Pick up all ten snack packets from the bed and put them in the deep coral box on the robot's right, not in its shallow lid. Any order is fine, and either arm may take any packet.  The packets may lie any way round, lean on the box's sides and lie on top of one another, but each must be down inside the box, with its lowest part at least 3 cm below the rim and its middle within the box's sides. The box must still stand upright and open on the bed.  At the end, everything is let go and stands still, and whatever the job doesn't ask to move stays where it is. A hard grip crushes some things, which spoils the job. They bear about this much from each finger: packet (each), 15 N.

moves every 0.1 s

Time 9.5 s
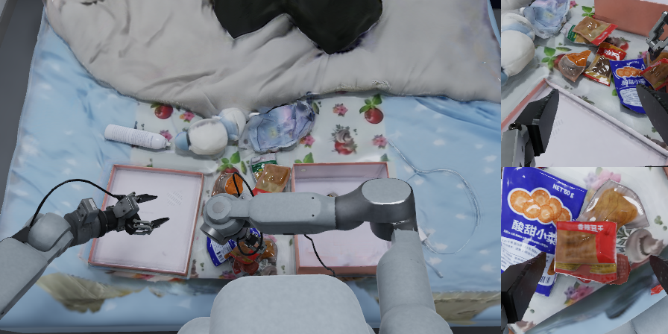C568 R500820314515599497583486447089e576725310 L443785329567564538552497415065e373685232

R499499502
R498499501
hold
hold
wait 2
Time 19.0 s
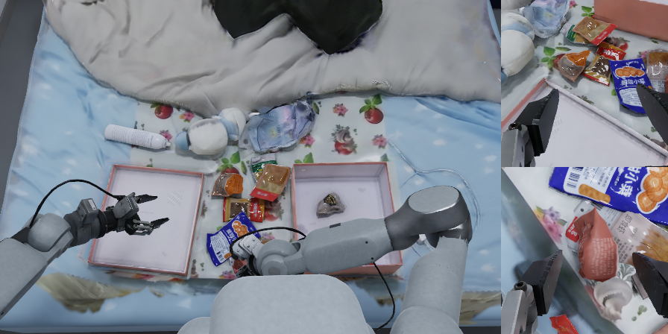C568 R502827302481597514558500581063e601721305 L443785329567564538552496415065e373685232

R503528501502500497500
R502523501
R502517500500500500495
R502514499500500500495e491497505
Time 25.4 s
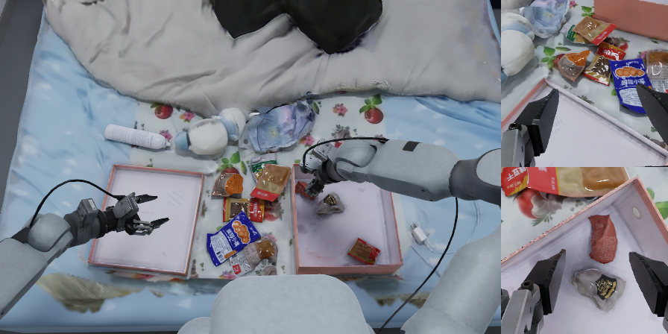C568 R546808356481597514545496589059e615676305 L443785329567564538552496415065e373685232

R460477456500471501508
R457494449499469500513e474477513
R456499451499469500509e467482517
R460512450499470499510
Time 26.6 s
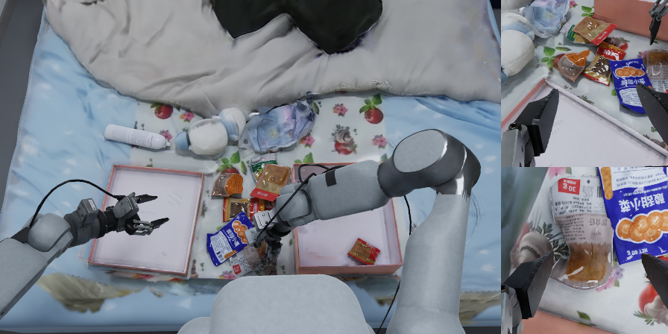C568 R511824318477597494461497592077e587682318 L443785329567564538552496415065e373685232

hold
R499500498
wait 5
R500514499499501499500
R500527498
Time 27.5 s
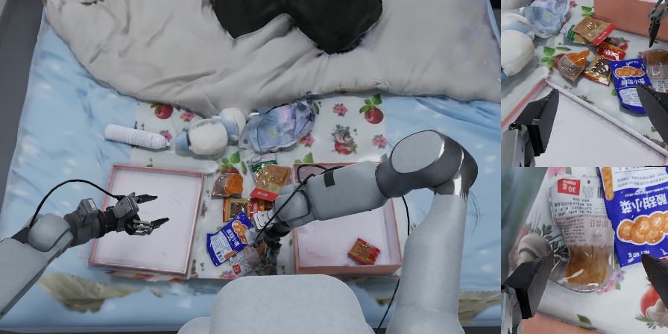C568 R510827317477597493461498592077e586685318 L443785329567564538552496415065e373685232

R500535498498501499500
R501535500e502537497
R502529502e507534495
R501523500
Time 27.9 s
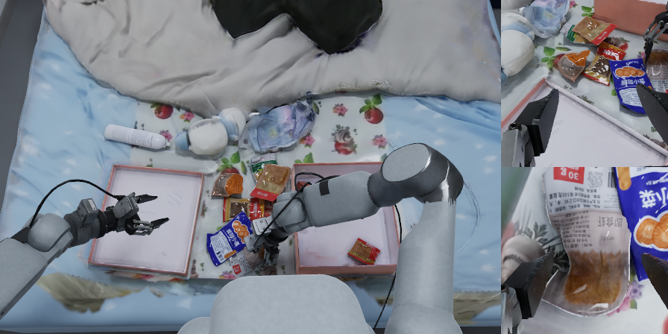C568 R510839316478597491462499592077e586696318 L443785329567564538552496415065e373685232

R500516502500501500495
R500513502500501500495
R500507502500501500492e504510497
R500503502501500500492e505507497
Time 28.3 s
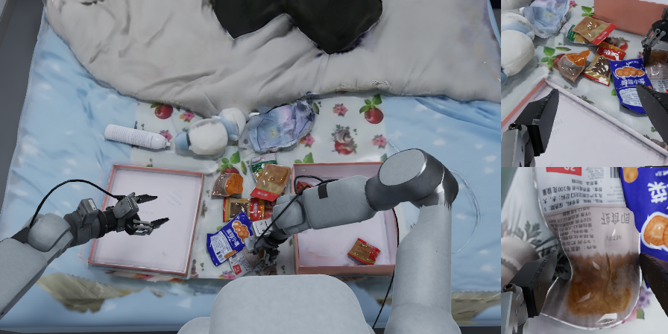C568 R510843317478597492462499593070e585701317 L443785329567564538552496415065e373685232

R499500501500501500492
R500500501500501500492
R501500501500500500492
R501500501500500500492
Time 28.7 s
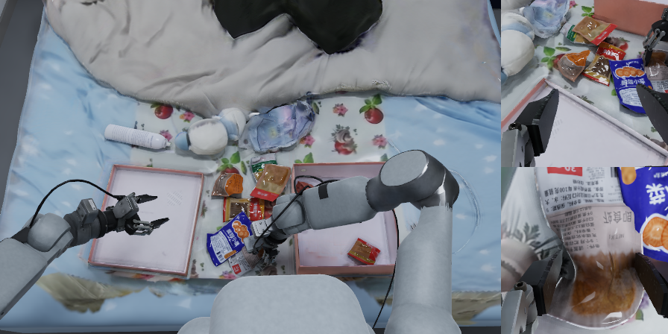C568 R510843317478597492462499593063e586702317 L443785329567564538552496415065e373685232

R501500501500500500492
R501500501500500500492
R501500501500500500492
R501500501500500500495
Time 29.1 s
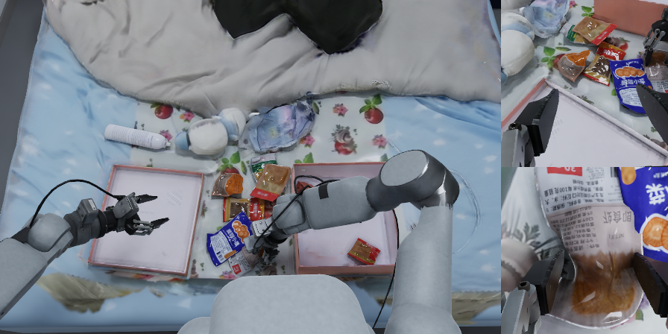C568 R510843317478597491462499593061e587701317 L443785329567564538552496415065e373685232

R501483501500500500506
R501465501
R498445501
R495436499e523462496
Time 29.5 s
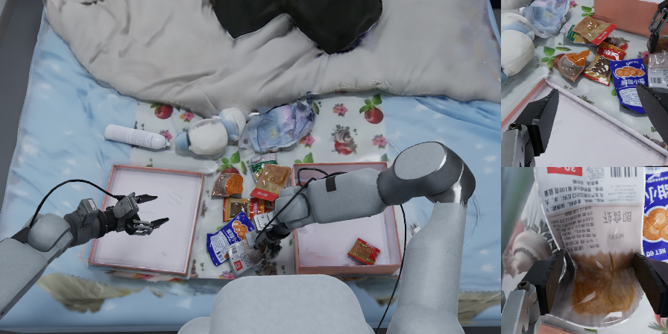C568 R511829317479597491463500593061e591691317 L443785329567564538552496415065e373685232

R495432499e524460493
R494431499
R502433500
R509435501
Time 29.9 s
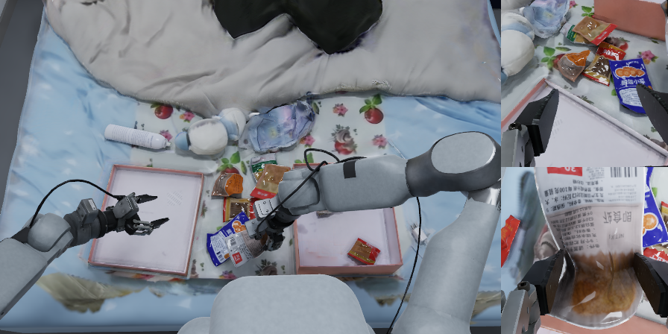C568 R512803317478597491463500593061e601675313 L443785329567564538552496415065e373685232

R533458505
R550478508
R565495508
R563498507
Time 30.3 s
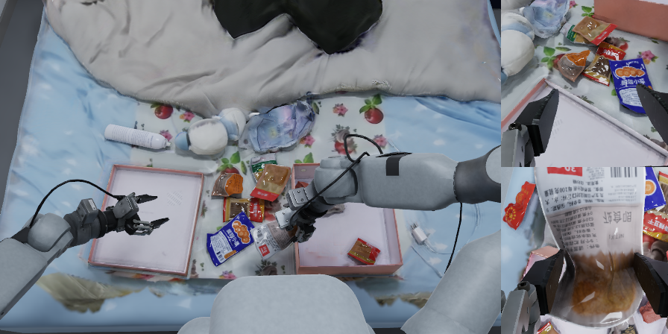C568 R529795320477597491462499593061e614666303 L443785329567564538552496415065e373685232

R564500508
R564499508
R563504510e538509462
R562508510e535516464
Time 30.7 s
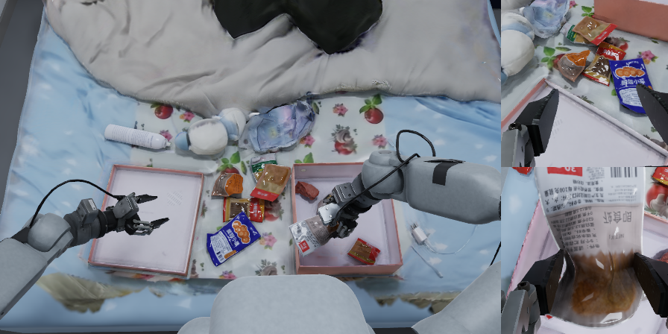C568 R558796324478597491461499592061e630666289 L443785329567564538552496415065e373685232

R539532505
R518552501
R504565493
R499567493e489544520
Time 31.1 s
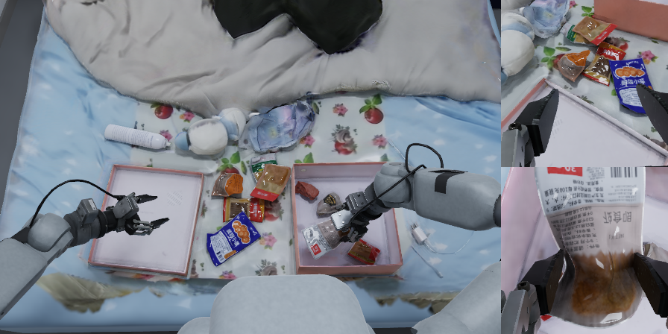C568 R566816324478597492462499593061e631676291 L443785329567564538552496415065e373685232

R497560493e490544515
R495553495
R495540498
R497531498
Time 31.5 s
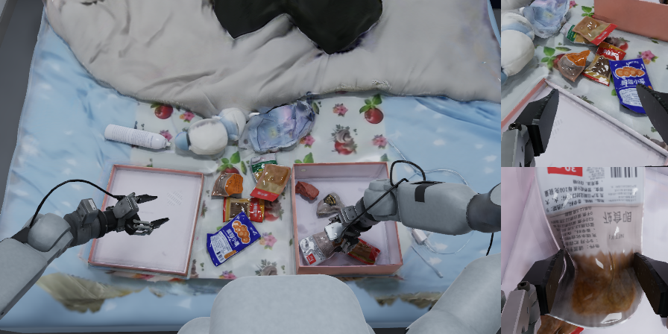C568 R565835323478597491463500593061e626690296 L443785329567564538552496415065e373685232

R497522499
R497518500e497516501
R497510500501500500516e499511499
R497505500500500500516
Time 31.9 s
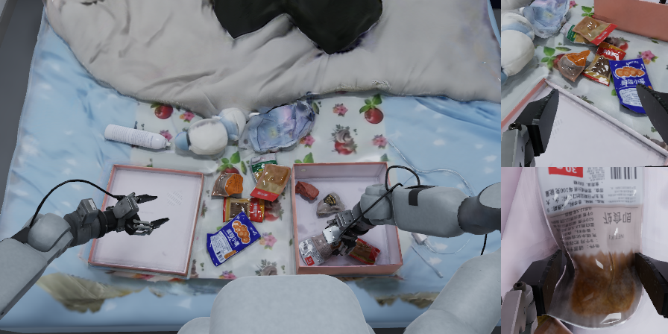C568 R564841322478597492463499593068e625695297 L443785329567564538552496415065e373685232

R497501500500500500512
R497500500
R497500499
R497500499
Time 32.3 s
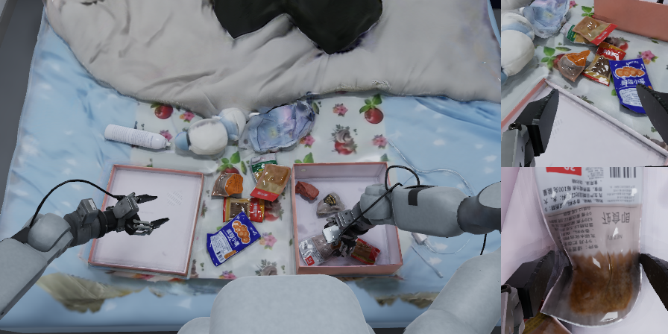C568 R565841323478597492463499593076e625695297 L443785329567564538552496415065e373685232

R498500499
hold
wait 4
R499481500
R500462500
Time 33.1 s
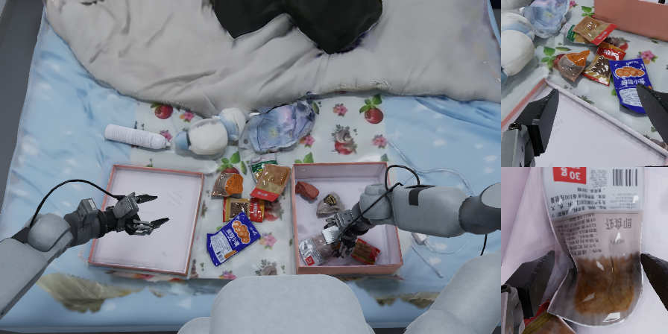C568 R564837322478597491462500593076e626693296 L443785329567564538552496415065e373685232

R495443504
R490435503501499500500e522472477
R470439504501497501507e510481489
R452448507501495502507
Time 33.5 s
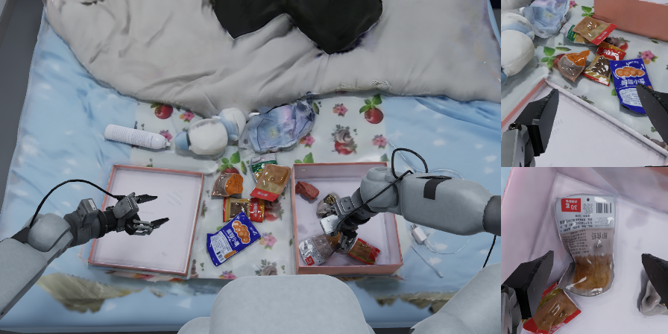C568 R557814323479597491461500592079e630684292 L443785329567564538552496415065e373685232

R438468506500493501512
R433484508500493500509
R432496506500493500512e459518536
R433501507500494500508e457524532
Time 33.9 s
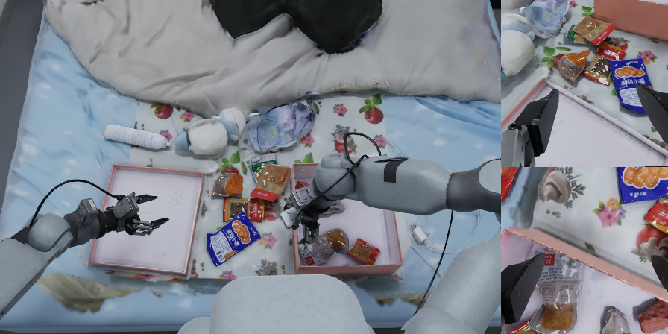C568 R530808325480597488452500588093e615685305 L443785329567564538552496415065e373685232

R433510506499494500509
R433516507500494500506
R439526508500496499500
R441532508500496499500
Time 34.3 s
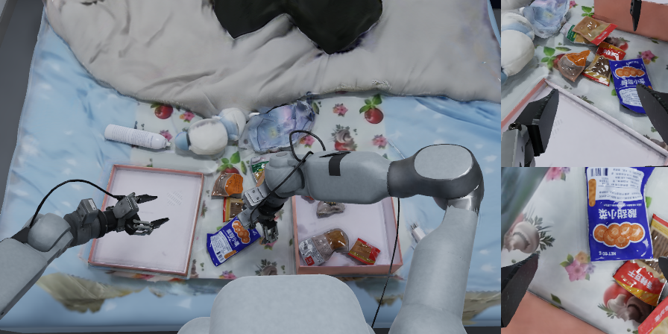C568 R506813326481597486445501584100e596694315 L443785329567564538552496415065e373685232

R451532508e451537509
R460528508500498500500e460536502
R479516506
R493505504
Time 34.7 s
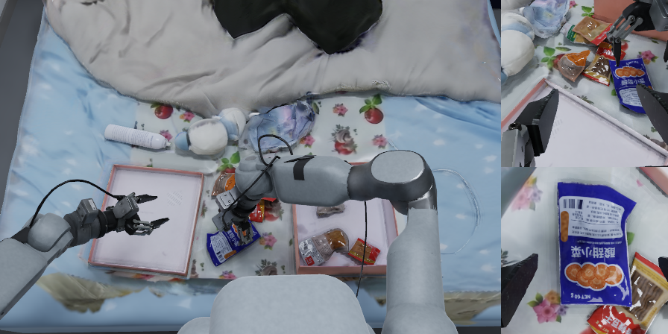C568 R489824327481597485442502581100e579705317 L443785329567564538552496415065e373685232

R502501504
R502501503
R502500503
R502500501
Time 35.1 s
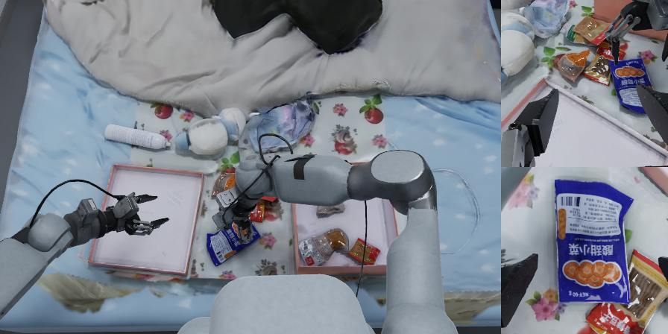C568 R490824328481597485442501582100e579706317 L443785329567564538552496415065e373685232

hold
hold
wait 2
R498514497
R495529494
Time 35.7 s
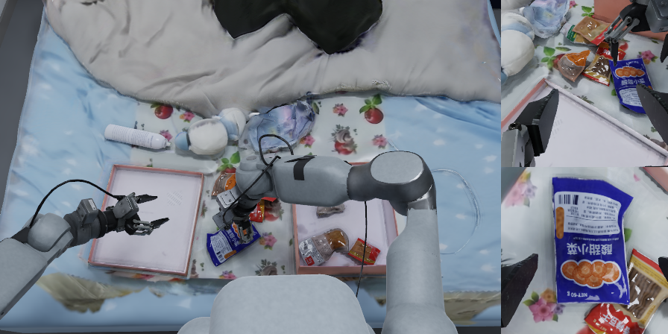C568 R489827328481597486443501582100e579707317 L443785329567564538552496415065e373685232

R495538491
R497538493
R499531498e493529490
R500525499e496527490
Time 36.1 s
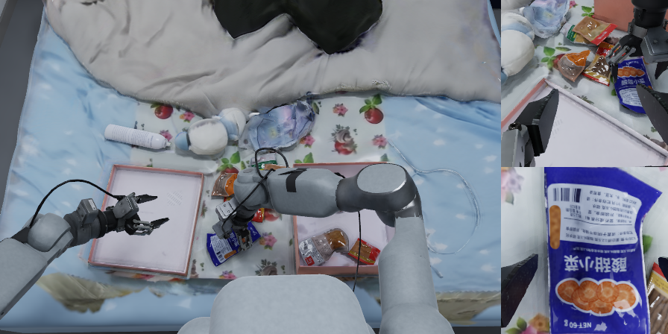C568 R489840327482597486442501581100e575716315 L443785329567564538552496415065e373685232

R498517498499500500495
R499513500499500500495
R498507500500500500492
R500503499500500500492e500507497
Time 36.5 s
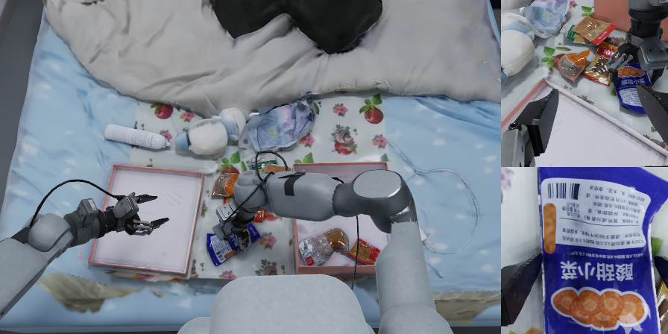C568 R488844327482597485442501581093e574721313 L443785329567564538552496415065e373685232

R499501499500500500492e501505498
R499500498499500500492
R500501499500500500492
R499500499500500500492
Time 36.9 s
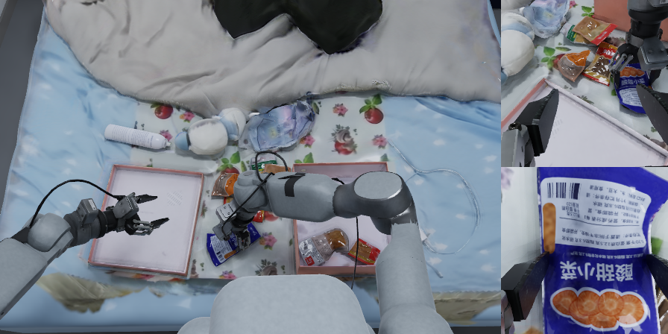C568 R488844327482597485442501581083e574722313 L443785329567564538552496415065e373685232

R499500499500500500492
R500500499500500500492
R499500499500500500492
R499500499500500500492
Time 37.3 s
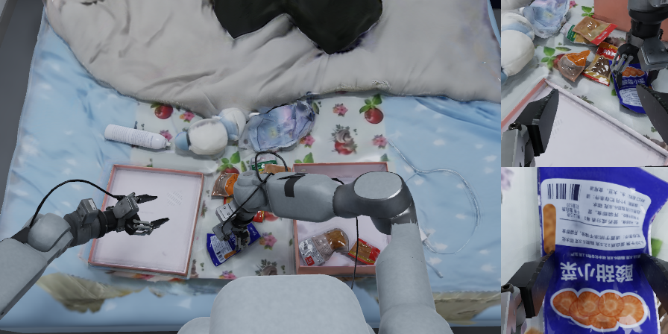C568 R488844326482597485442501581072e574722313 L443785329567564538552496415065e373685232

R500500500500500500492
R500500500500500500492
R500500500500500500492
R500500500500500500492
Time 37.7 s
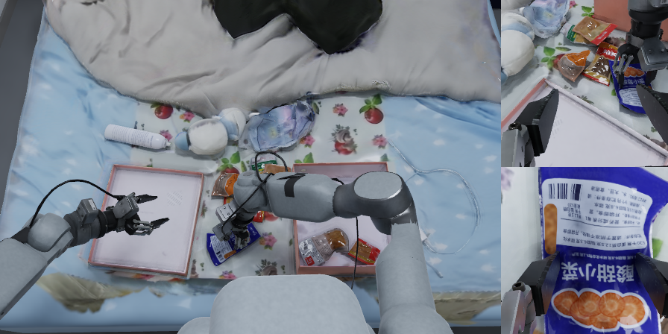C568 R488844326482597485442501581064e574722313 L443785329567564538552496415065e373685232

R500500500500500500492
R500500500500500500495
R500500500500500500495
R500482500500500500506
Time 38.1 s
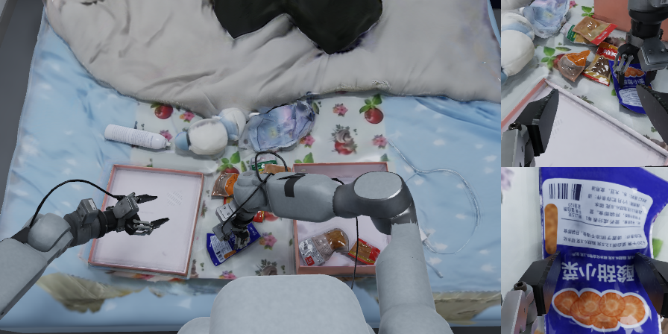C568 R488843326482597485442502581063e575720313 L443785329567564538552496415065e373685232

R500463500
R500441504500501501500
R503432505500503501500e529473505
R518435508501512501500e546478497
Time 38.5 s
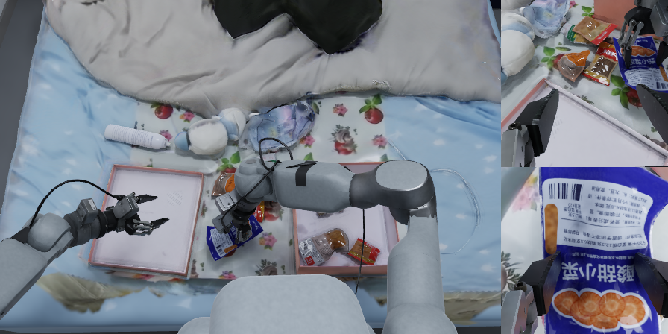C568 R490826326482597485444503583063e582713315 L443785329567564538552496415065e373685232

R529441510501520501500
R543460512500525501500
R545474514501528501500
R551490513500530500500
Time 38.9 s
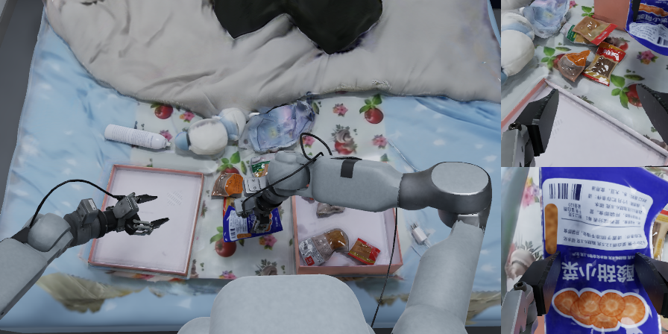C568 R506809330475597493482503598063e605702309 L443785329567564538552496415065e373685232

R559496516502530498500
R562500517501531498500
R556500512500530499500e533475479
R554499514500530499500e531482477
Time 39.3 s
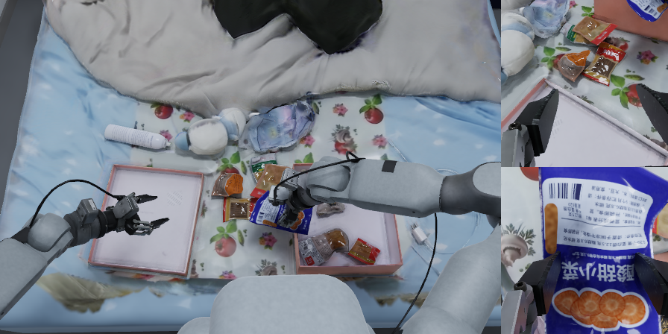C568 R529809335476597504527503596063e619689302 L443785329567564538552496415065e373685232

R554498515501530499500
R553499515501530499500
R551499512500530500500
R551499512500530501500e524497473
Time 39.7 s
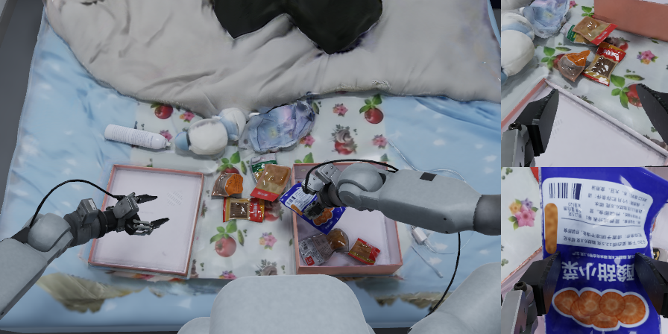C568 R550808340481597514565502576063e631689290 L443785329567564538552496415065e373685232

R551499514500531501500e520494475
R554499516500531499500
R553498517501531499500
R553503517501531500500
